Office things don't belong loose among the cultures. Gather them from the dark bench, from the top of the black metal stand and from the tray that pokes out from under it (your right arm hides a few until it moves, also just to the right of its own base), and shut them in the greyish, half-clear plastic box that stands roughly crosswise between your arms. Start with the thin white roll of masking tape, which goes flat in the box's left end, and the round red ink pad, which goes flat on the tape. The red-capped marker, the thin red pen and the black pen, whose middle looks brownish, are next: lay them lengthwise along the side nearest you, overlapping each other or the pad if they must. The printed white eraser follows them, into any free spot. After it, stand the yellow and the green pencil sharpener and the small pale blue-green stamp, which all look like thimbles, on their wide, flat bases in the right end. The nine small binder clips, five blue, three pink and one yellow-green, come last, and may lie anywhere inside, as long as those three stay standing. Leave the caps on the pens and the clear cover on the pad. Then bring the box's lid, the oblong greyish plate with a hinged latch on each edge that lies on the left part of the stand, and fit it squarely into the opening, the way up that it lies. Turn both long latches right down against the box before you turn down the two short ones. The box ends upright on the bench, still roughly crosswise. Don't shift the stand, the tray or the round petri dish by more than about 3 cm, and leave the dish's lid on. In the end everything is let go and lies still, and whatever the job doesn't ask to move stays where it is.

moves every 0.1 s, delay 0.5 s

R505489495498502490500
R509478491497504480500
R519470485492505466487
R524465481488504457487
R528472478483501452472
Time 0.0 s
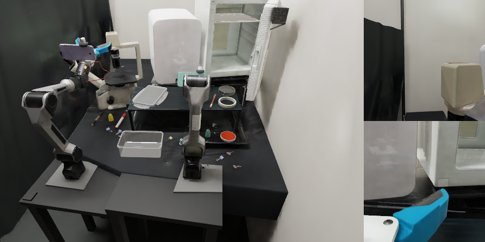C535 R518644558505502600600496495135 L384589562507461592600502493135

R530482476478499451478
R532491473476496452473
R530494471474493451482
R530496468474491453476
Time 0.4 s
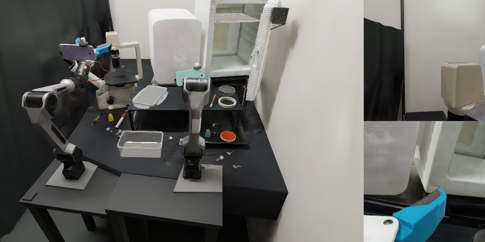C535 R522639555509508599596472493126 L384589562507461592600502493135

R530496466473488452484
R529496463473484453478
R527497462472483456485
R527497461472481458479
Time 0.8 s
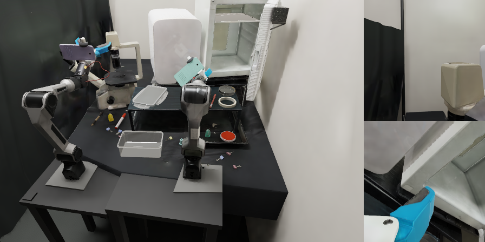C535 R529635549514522597572431505093 L384589562507461592600502493135

R528498460471480459485
R532499458470478459490
R533499457469477460500
R535500457468476462500
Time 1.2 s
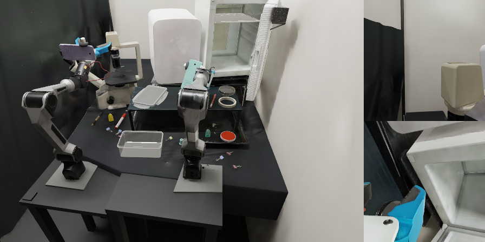C535 R541636537519544588521411541059 L384589562507461592600502493135

R536502457467476464500
R536504458466476467500
R536507459466476471500
R528505468473481479500
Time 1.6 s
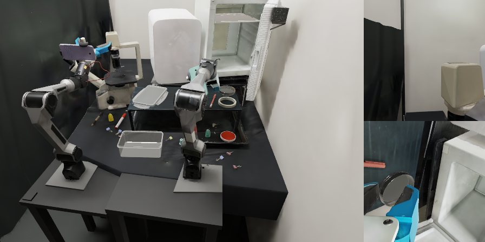C535 R550637525523562575473430566039 L384589562507461592600502493135

R521503476480486485500
R512500486489493491500
R508499492495497495500
R506498496498499497500
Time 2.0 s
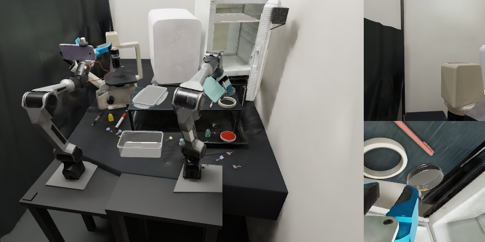C535 R559637513529574561438466571039 L384589562507461592600502493135

R505498498
R504497498
R504498498
R504498498
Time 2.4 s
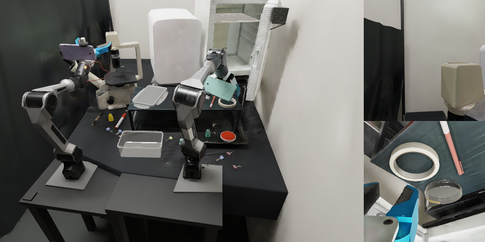C535 R566639505534581548422496562039 L384589562507461592600502493135

R503498498
R502498499
hold
hold
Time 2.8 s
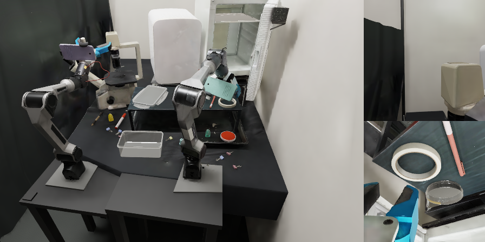C535 R566639504534581547421498562039 L384589562507461592600502493135

hold
hold
R503512502496500503500
R506523504493501505500
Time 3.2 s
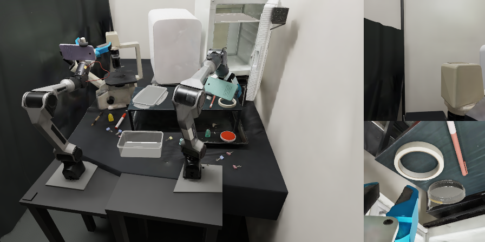C535 R567638504535581547421499562039 L384589562507461592600502493135

R509532506490500507500
R508535507490499509500
R504534506492499508500
R499533505494500506500
R496526504498500504500
R496521503
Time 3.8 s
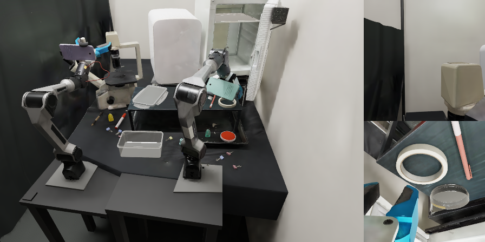C535 R570642504534584542422501562039 L384589562507461592600502493135

R496512505
R497506505
R496505503502501501461
R496505503501501502461
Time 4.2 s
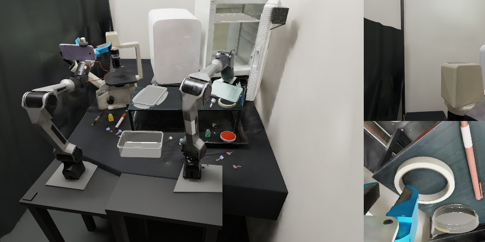C535 R572652505529590534421502562039 L384589562507461592600502493135

R495505502501501502477
R495504502501500502491
R496503502501500501491
R496503501501500501491
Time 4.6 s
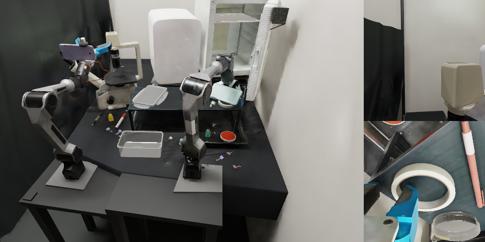C535 R572656506528590533421502562031 L384589562507461592600502493135

R497503501
R498503500
R498503500
R498503500
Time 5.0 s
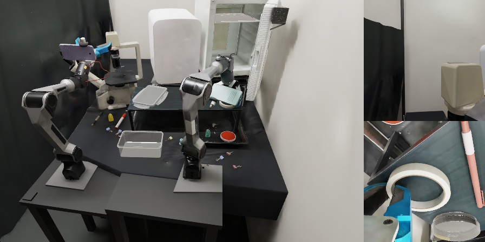C535 R572656506528590534421502562009 L384589562507461592600502493135

R498503500
R498503500
R498503500
R498502500
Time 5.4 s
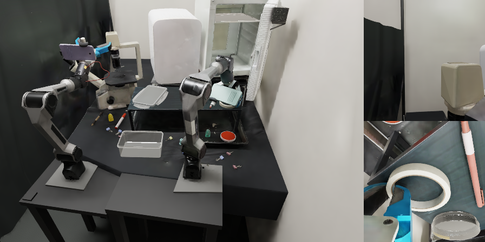C535 R572656506528590534421501562009 L384589562507461592600502493135

R498502500
R498502500
R499502500
R499502500
R499502500
R499502500
R499502500
R499502500
R499502500
hold
R500493499
R501484499499501501491
R498472499502500499491
R496460499506499495491
R479462499507494494491
R464464501509491493491
R446472497508487495491
R437478493508486496491
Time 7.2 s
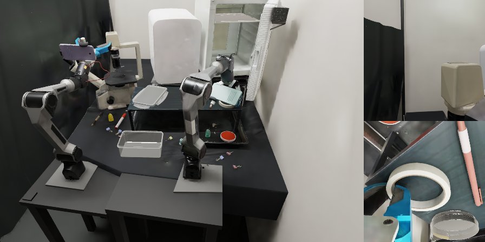C535 R572656506527590534422500562009 L384589562507461592600502493135

R434481489509484496491
R434482485510484497491
R437483481511482497491
R440484479511481498491
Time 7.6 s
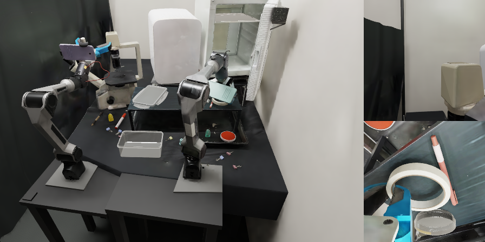C535 R559652506522590538417497555009 L384589562507461592600502493135

R441486476512480500491
R441488475512479501491
R442490472511477503491
R442491472510476504491
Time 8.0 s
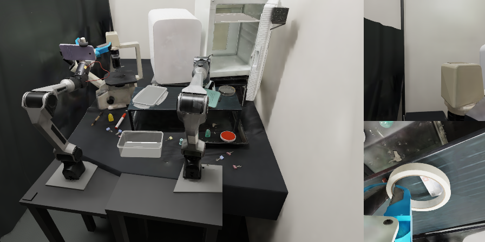C535 R533653502511588546407493537009 L384589562507461592600502493135

R442492472508475504491
R441492474506475505491
R440491477504477503491
R437491478502477501491
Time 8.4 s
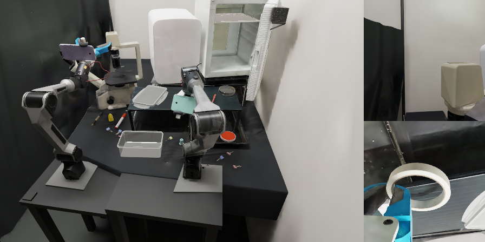C535 R511654493497586551402488515009 L384589562507461592600502493135

R441495484502482496491
R445497490502485493491
R447499497504489492491
R448502500505491491491
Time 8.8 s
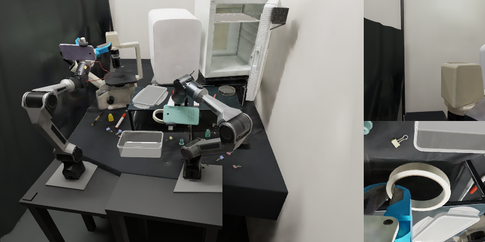C535 R485658478474584547404481480009 L384589562507461592600502493135

R453507505506494493491
R457511508507495495491
R470508512507497500491
R479502514507499505491
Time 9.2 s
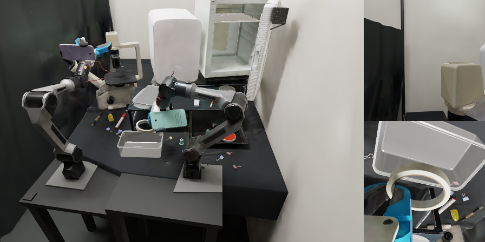C535 R467664468472590535409487459009 L384589562507461592600502493135

R486493515506499506491
R489488514506499505491
R489484514506499505491
R490483514506499505491
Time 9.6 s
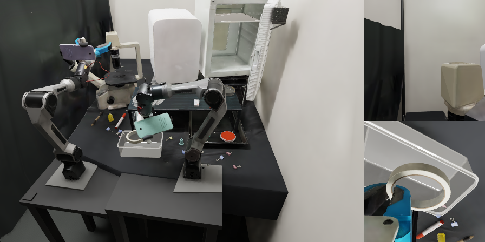C535 R456674464485593532412502453009 L384589562507461592600502493135

R490483514506498505491
R490483514505498505491
R491484511504499504491
R492486508503499504491
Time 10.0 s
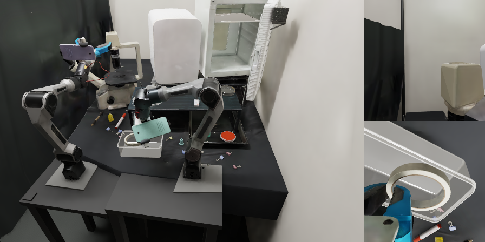C535 R454678464484593533411501453009 L384589562507461592600502493135

R495490505502500503491
R499495503
R500498501
hold
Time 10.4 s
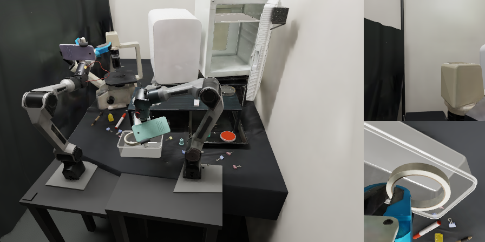C535 R453677466483592535412502453009 L384589562507461592600502493135

hold
hold
hold
R503508500
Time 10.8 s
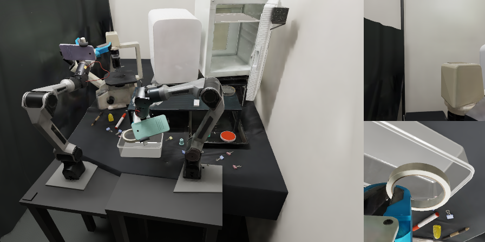C535 R451674468480591537412500452009 L384589562507461592600502493135

R506516500500499499491
R506524500
R504529500
R502531500
R501533499
R502535499
R503535499
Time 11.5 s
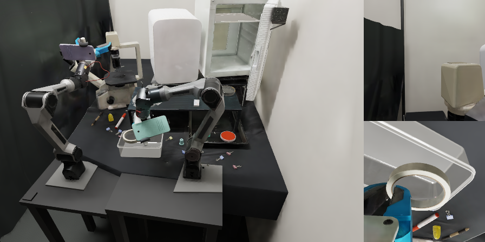C535 R452676468479591537413500451009 L384589562507461592600502493135

R503531499
R503526499
R503518499
R504512499
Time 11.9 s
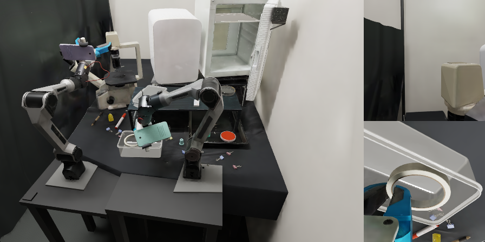C535 R452684468479590537413500451009 L384589562507461592600502493135

R505509499
R506508498
R507508498499501498515
R507508498499500498515
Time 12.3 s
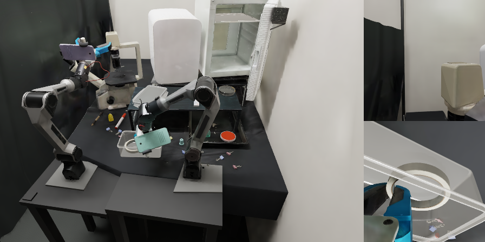C535 R452692468478590538413499451009 L384589562507461592600502493135

R505507499499500498511
R503505499
R502503500
hold
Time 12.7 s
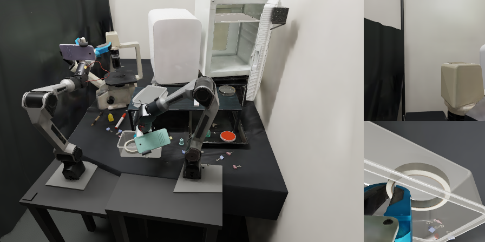C535 R451692468478590538413499451011 L384589562507461592600502493135

hold
hold
hold
R501488498
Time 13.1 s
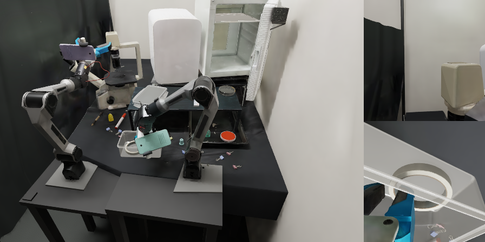C535 R452694468479590537413500451023 L384589562507461592600502493135

R502476498
R500461498
R499451498501500500500
R502447498500500501500
R507446498498502502500
R528456505494508504500
R547466513492515506500
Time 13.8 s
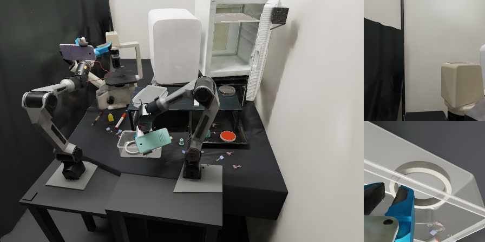C535 R452693468479591537413500451023 L384589562507461592600502493135

R566480521492521506520
R574489523493525505520
R576497520495525503523
R573501516496524501514
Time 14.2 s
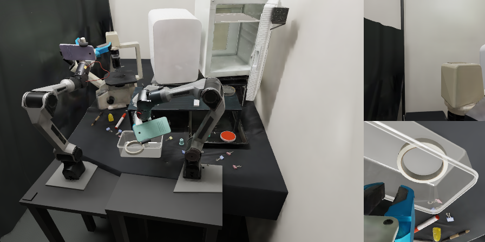C535 R453675469479591537412498452023 L384589562507461592600502493135

R574503513497525501520
R575503512499526501514
R578504505499527499521
R579504500499527498515
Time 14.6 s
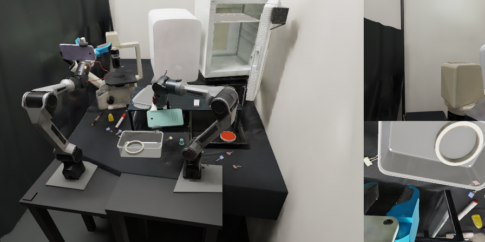C535 R471669476481592534404491473042 L384589562507461592600502493135

R579504494497527497522
R579504488496526497516
R575504485494523497515
R571503483492521498508
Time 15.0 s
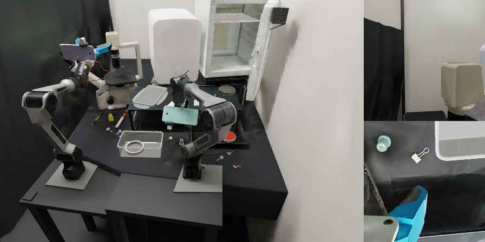C535 R500671483494593535401490509072 L384589562507461592600502493135

R556501488493515499500
R545499494495510500500
R542497502497507500500
R546495510499506500500
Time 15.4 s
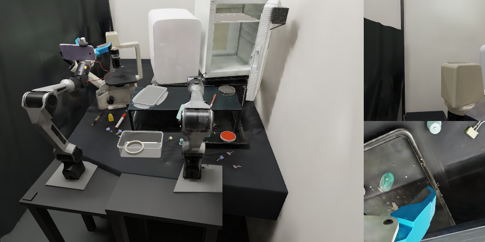C535 R528673482509594532409494542099 L384589562507461592600502493135

R539493513501504499500
R530494513503502499500
R516493511503501499500
R507494508
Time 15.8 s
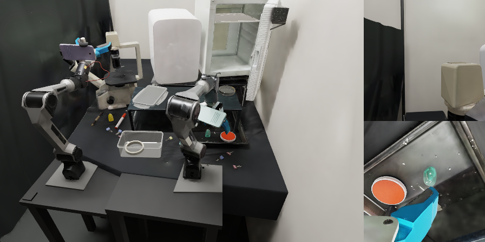C535 R548674477516596522418501558105 L384589562507461592600502493135

R503494508
R502494507
R501494507
R501494506
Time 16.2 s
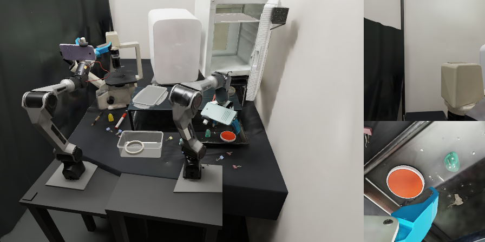C535 R560675478517597518421502562105 L384589562507461592600502493135

R501496505
R500497503
R500498502
hold
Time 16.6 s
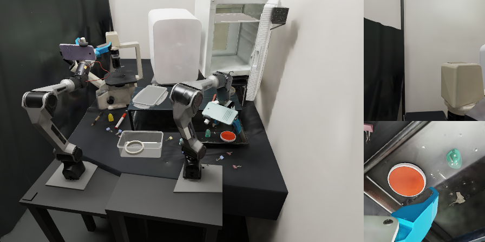C535 R560675479517597518421502562105 L384589562507461592600502493135

hold
hold
R503512506
R506525510
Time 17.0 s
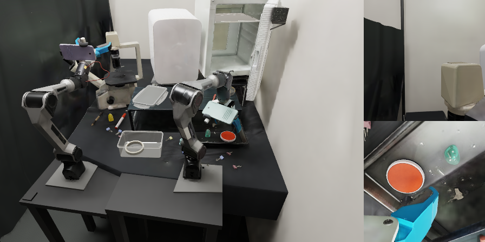C535 R561674480517597519422501562105 L384589562507461592600502493135

R509536515
R510542516501500501500
R505538511
R501534504
R499528499
R498525497
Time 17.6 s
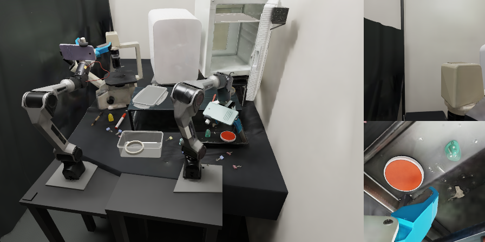C535 R562677483517596520421501562105 L384589562507461592600502493135

R499517497
R499510496
R498506496498500501464
R498505496498500501464
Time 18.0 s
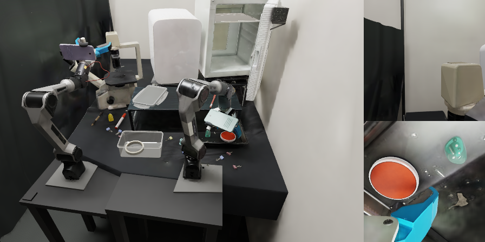C535 R564689487517596522421500562105 L384589562507461592600502493135

R497505495498500501478
R497504496499500501492
R497504496499500501492
R497504496499500501492
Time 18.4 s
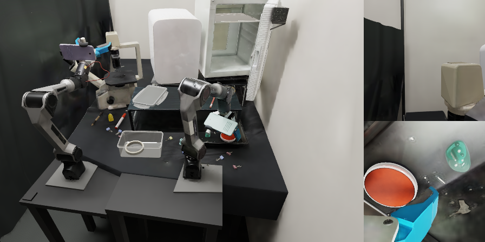C535 R565693487517596522421500562098 L384589562507461592600502493135

R498503496
R498503496
R498503496
R498503496
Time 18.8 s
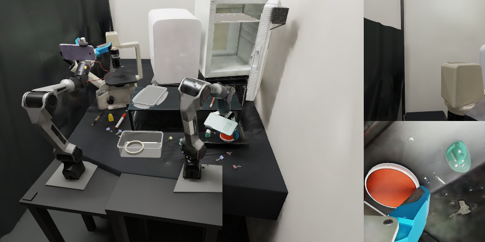C535 R565693487517596522421500561077 L384589562507461592600502493135

R498503497
R498503497
R498503497
R498503497
R498503497
R498503497
R498503497
R499491497
R500478497499501501490
R497467495498500500490
R495456496499498498490
R478453491499495494490
R463454484499491492490
R458464480499493493490
R460476478500495496490
R466480492504496497490
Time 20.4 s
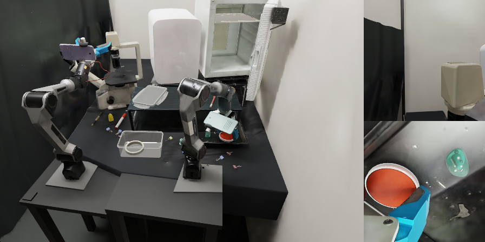C535 R563691484514597518421500562077 L384589562507461592600502493135

R469478507509495497490
R456476517514493500490
R441477520517492504490
R427481516514490509490
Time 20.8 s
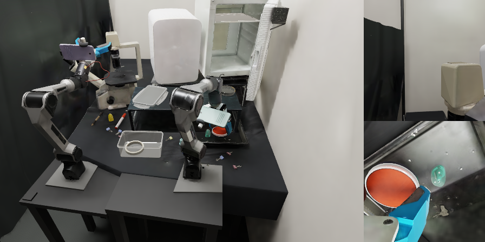C535 R550679478517597517416505554077 L384589562507461592600502493135

R421485511511489512490
R418486504507486513490
R415487498504484514490
R415486492501482512490
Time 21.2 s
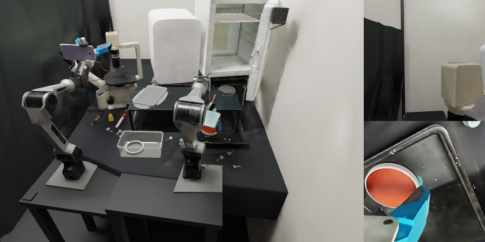C535 R536675479515595526412501547077 L384589562507461592600502493135

R414483489500480511490
R415480485500477508490
R415481481499474505490
R416481479501471501490
